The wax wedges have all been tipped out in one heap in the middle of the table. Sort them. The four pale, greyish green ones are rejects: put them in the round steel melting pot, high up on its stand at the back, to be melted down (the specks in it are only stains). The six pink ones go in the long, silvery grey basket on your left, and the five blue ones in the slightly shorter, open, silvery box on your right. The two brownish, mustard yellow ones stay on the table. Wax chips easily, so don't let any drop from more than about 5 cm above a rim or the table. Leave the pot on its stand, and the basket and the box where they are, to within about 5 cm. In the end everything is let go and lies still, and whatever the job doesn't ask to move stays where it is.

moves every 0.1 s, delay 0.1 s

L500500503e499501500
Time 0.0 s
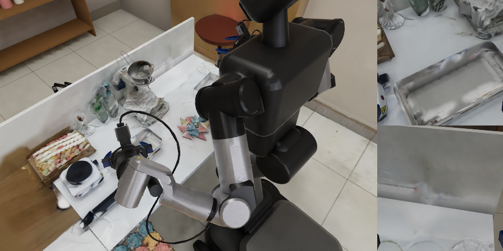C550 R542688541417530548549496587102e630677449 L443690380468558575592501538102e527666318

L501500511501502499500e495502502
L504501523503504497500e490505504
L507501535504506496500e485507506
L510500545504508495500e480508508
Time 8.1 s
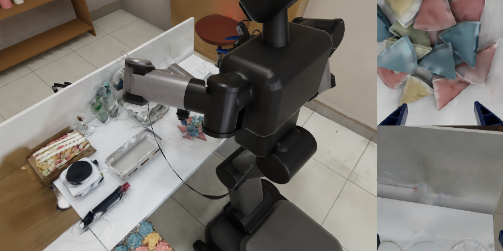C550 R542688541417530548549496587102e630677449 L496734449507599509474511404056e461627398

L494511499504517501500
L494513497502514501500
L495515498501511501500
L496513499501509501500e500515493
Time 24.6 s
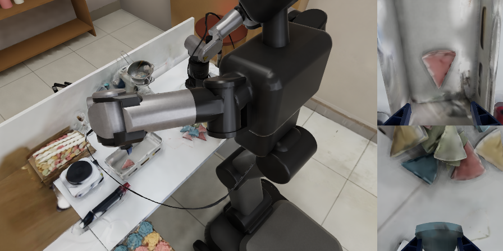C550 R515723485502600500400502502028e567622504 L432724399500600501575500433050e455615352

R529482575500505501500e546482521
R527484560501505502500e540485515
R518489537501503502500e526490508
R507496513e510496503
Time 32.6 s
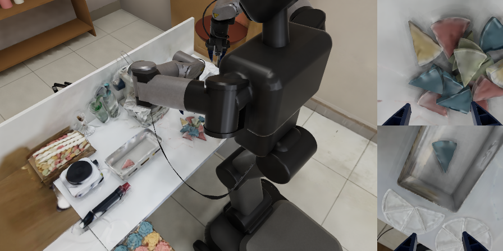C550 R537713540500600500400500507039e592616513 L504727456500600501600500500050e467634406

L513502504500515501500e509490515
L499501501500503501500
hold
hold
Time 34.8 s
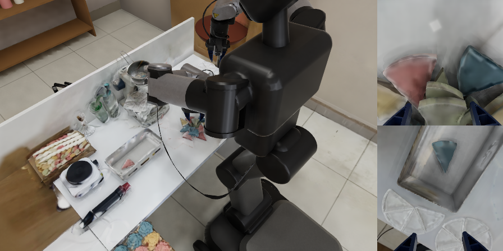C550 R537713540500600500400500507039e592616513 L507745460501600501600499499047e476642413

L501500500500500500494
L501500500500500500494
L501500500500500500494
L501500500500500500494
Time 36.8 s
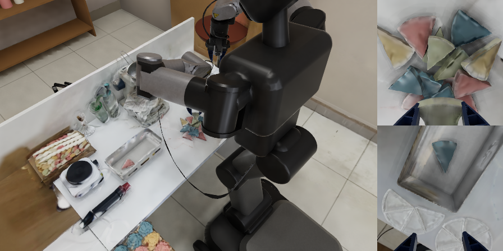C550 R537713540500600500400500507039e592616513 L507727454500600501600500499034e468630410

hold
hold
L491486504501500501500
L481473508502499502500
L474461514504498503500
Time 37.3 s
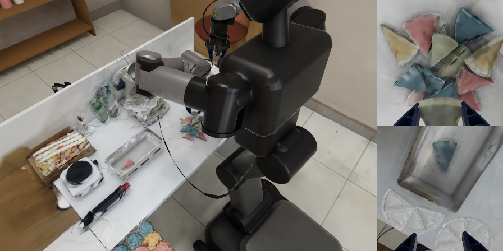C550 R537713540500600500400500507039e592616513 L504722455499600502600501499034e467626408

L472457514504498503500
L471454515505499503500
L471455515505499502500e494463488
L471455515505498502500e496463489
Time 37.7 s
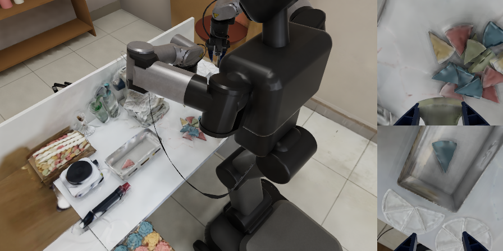C550 R537713540500600500400500507039e592616513 L493705460496600507600504501034e463615404

L468455515505498504500
L469455514504498503500
L470454515504498502500
L470454515505498502500
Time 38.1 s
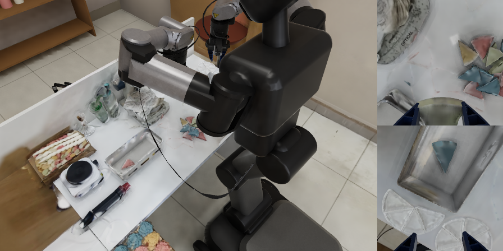C550 R537713540500600500400500507039e592616513 L480687465492599512600508503034e462603399

L470455515505498503500e504471491
L470455515505497503500e507470493
L469454514505497503500
L471458512504498502500
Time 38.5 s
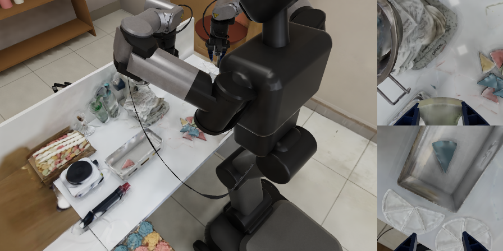C550 R537713540500600500400500507039e592616513 L469669470488598518599511506034e463594396

L474460513504498502500
L486476508503499501500
L496491504e503492499
Le503494500
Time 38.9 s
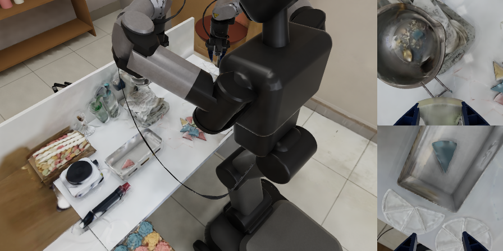C550 R537713540500600500400500507039e592616513 L462660473486597521599512508034e465590395

hold
hold
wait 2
L496503503501497500500
L491507506501494499500
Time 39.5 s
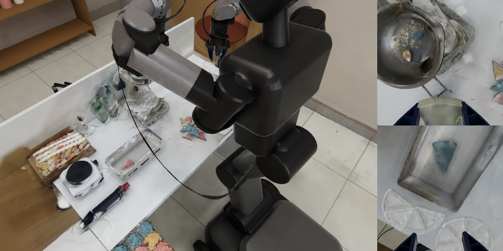C550 R537713540500600500400500507039e592616513 L462659474486597522599512509034e465590395

L489510506500493499500
L490511506500494499500
L495507504500497499500
L494507504500496499500
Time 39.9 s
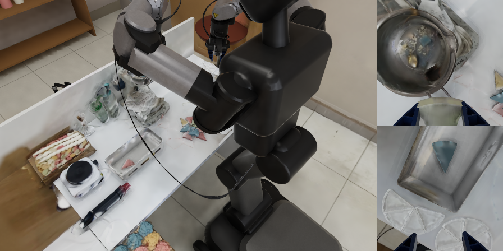C550 R537713540500600500400500507039e592616513 L458662476486597521598511517034e465591397

L492508506501494499500e504500506
L491511506501493498500e504500507
L490509506500494499500
L490508507500494499500
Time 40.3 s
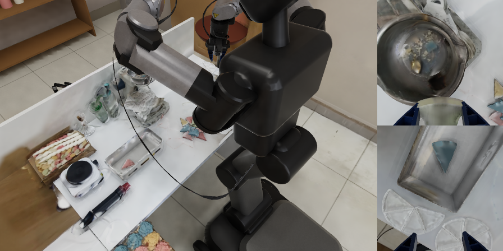C550 R537713540500600500400500507039e592616513 L454665478485597521596509526034e466592399

L494507505500496499500
L494510504500495499500
L493511505501494498500
L492513505501494498500
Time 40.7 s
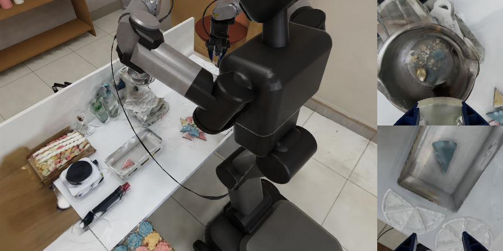C550 R537713540500600500400500507039e592616513 L451668481486597522594507533034e467594402

L492513505500493499500
L493513505500493499500
L495510504500496499500
L496511502500498499500
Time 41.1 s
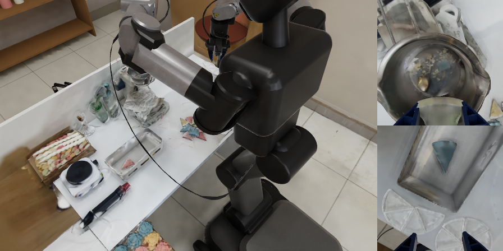C550 R537713540500600500400500507039e592616513 L448672483485597521591505541034e467598405

L497514502500498499500
L497516502500497499500
L497516502
L497516502500498500500
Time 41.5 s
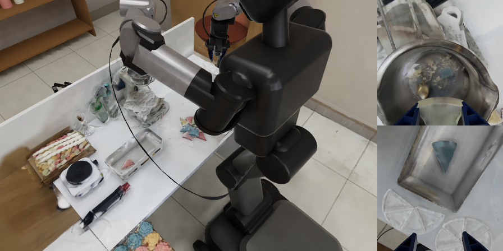C550 R537713540500600500400500507039e592616513 L447677484486597522590503544034e467600406

L496516502500498500500
L497516501
L498516501
L499516501
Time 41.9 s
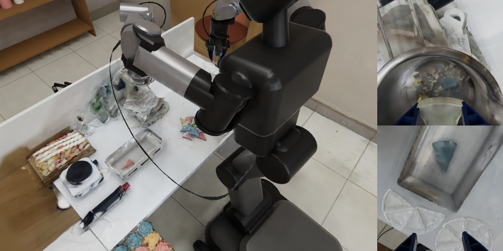C550 R537713540500600500400500507039e592616513 L445683485486597522589503545034e467603407

L499515501
L499510500499500500514
L500505499499500500511
L500502500500500500506
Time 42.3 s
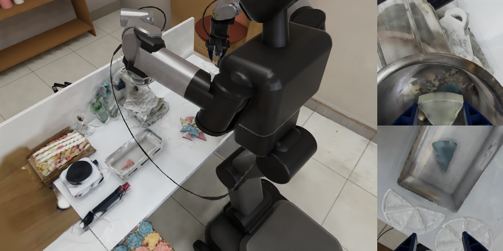C550 R537713540500600500400500507039e592616513 L445686485486597521589503545044e467606408

hold
hold
hold
L501489499
L502476499
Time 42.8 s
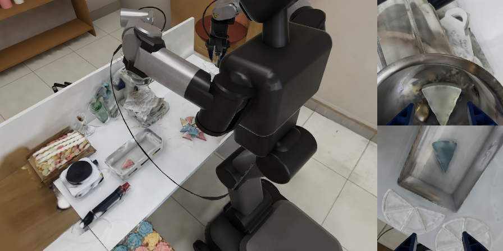C550 R537713540500600500400500507039e592616513 L445686484486597521589503545044e467604407

L512463494
L524459489
L533461484
L537465482
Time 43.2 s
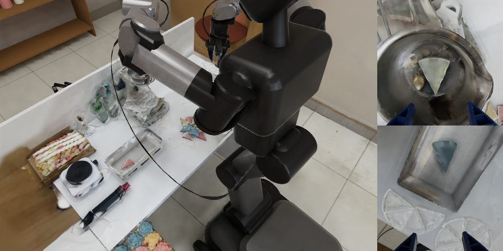C550 R537713540500600500400500507039e592616513 L453672480486597521589503546044e467595402

L538467481
L538466481
L537468482
L535470483
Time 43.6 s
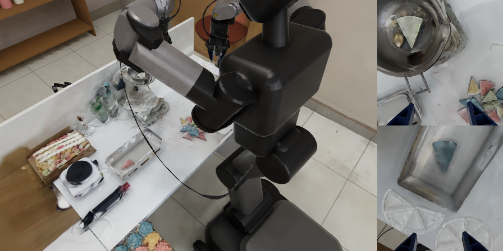C550 R537713540500600500400500507039e592616513 L468660471486597521589503546044e467586395

L520482490
L506492498
L500498500
hold
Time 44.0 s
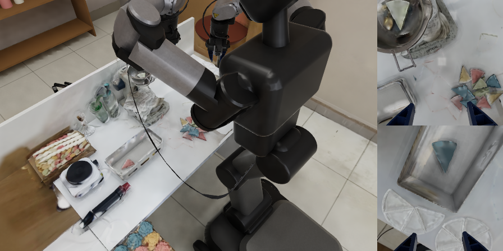C550 R537713540500600500400500507039e592616513 L473655469486597521589503545044e468583393

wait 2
L500504501499502501500e500502503
L502519502497508502500e500507509
L506540503494516503500e499515517
L510560501490523503500e499524524
L516574498488530503500e500532529
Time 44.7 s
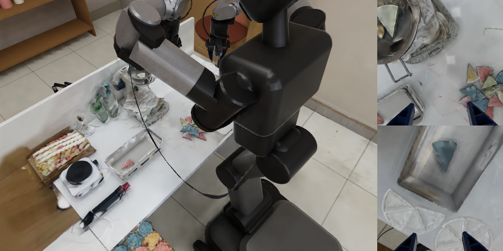C550 R537713540500600500400500507039e592616513 L475668470486597517597510524044e468588398

L523583493488535502500e501538530
L531587487488537501500e503542529
L540586481488539499500e506545528
L546580477489539497500e508545524
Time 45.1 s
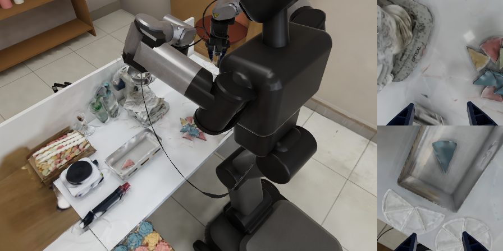C550 R537713540500600500400500507039e592616513 L487702467490599508594512469044e469603409

L546570475491536495500e509542519
L544558475493531494500e509537514
L536542479496523495500e507528509
L523525486498514497500e505518505
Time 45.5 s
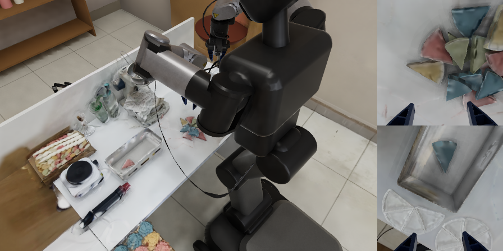C550 R537713540500600500400500507039e592616513 L504725459499600502571502430044e472616415

L510510493499505499500e502508502
L503503498
L502501499
L501501499
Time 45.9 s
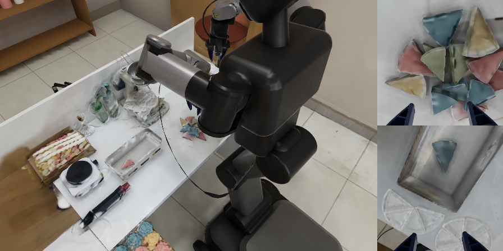C550 R537713540500600500400500507039e592616513 L506728457500600501568501427044e473620416

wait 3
L504505497501501501513
L507508494503502503513
L510510490504503503507
L507508492503503502500e495517494
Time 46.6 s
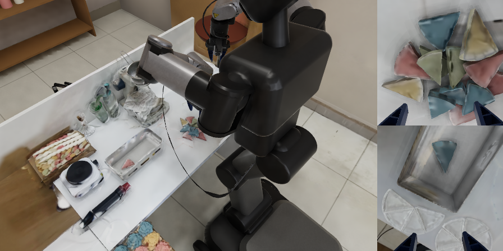C550 R537713540500600500400500507039e592616513 L508730456497600505567506426056e473622416

L506507493503503502500e494522492
L509508493503501502500
L510509492504502503500
L509510491504503503500
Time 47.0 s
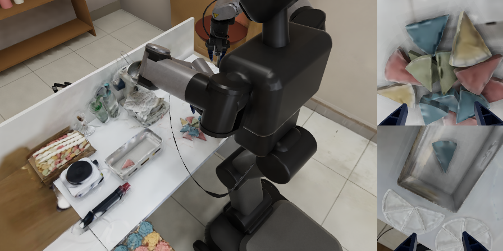C550 R537713540500600500400500507039e592616513 L511733454493599511564513424056e472628415

L509510489503503503500e499522494
L507508492502502502500e498524492
L509509493503501501500
L507511495504502503500
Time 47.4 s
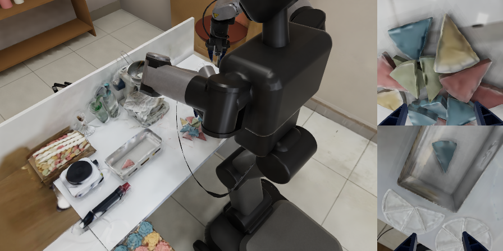C550 R537713540500600500400500507039e592616513 L513737451489598517561520423056e473634414

L508513492503503503500
L507513493503502503500e505521496
L505510494502502503500e503520494
L504512496
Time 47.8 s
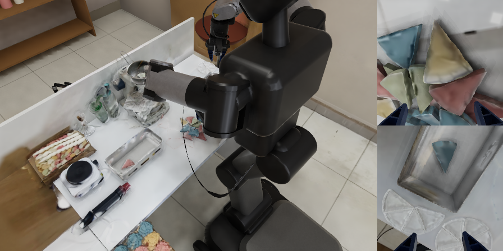C550 R537713540500600500400500507039e592616513 L516741448484597521557526422056e475640413

L502513500
L499513501
L498512501
L498512502e500515491
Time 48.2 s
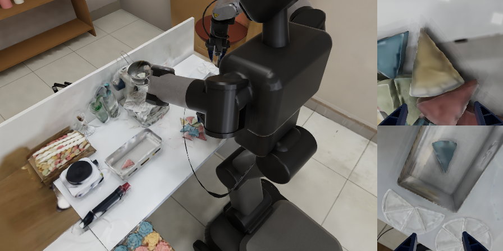C550 R537713540500600500400500507039e592616513 L516746449485597521557526422056e476645412

L498508500500499500495e499513491
L500503499500498499495
L498499501501499500494
L498499501500500500494
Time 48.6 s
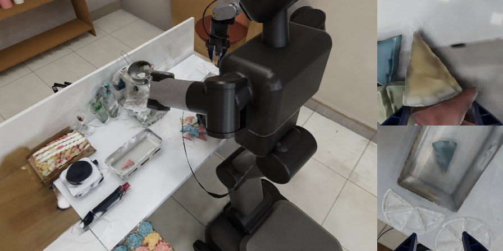C550 R537713540500600500400500507039e592616513 L516748449485596522557526422051e476648410

L498500500500500500494
L498500501500499500494
L499500501500500500494
L499500501500500500494
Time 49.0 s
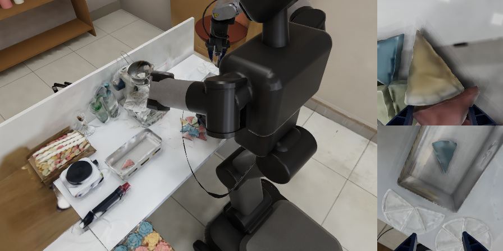C550 R537713540500600500400500507039e592616513 L516748449485597522557526422043e476648410

L499500500500500500494
L499500500500500500495
L500500500500500500495
L502489497500500500507
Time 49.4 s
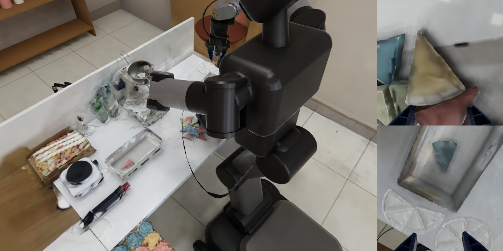C550 R537713540500600500400500507039e592616513 L516748449485597522557526422042e475647410

L503477495
L502466494494500495500
L499461493487500491500
L493460498487500490500
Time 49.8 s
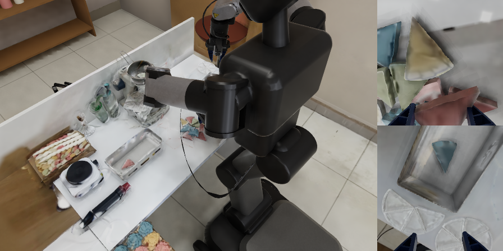C550 R537713540500600500400500507039e592616513 L516737444491599510559513420042e472640410

L492462498489500490500
L493478500494499495500e491476498
L497493504e498488502
hold
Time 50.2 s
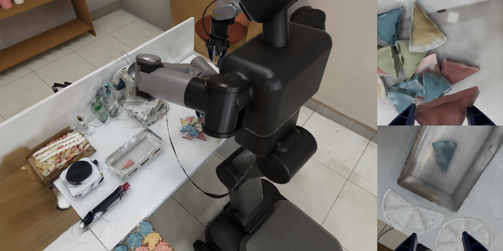C550 R537713540500600500400500507039e592616513 L514727444500600501559500420042e467630408

hold
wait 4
L494500499500498500500e496499495
L478503497499491499500e489498486
L457505492498483498500e481496472
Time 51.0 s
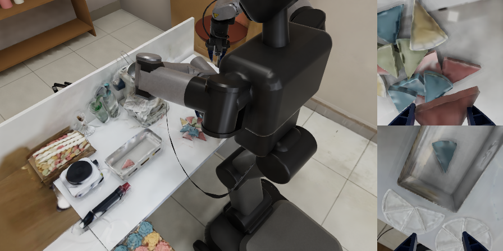C550 R537713540500600500400500507039e592616513 L511727444501600500563500422042e465629405

L437508485497476498500e475494459
L423508477497470499500e474492450
L413507468498466500500e477489442
L409504458499465500500e481486438
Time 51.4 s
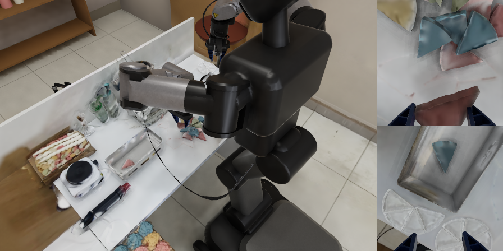C550 R537713540500600500400500507039e592616513 L482730436503600498588496453042e457625388

L409501449499466501500e487484437
L416497445500469502500e494484442
L429494447501473503500e499484450
L446494455501479504500e501487462
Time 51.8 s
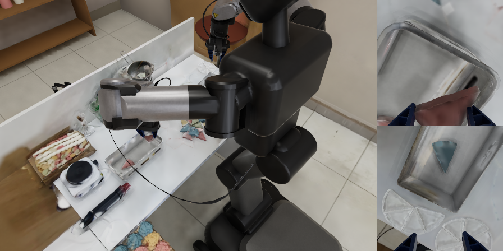C550 R537713540500600500400500507039e592616513 L448729415502600500600498496042e453620367

L468496471501487503500e502492477
L488499487500495501500e501497490
L498500496
hold
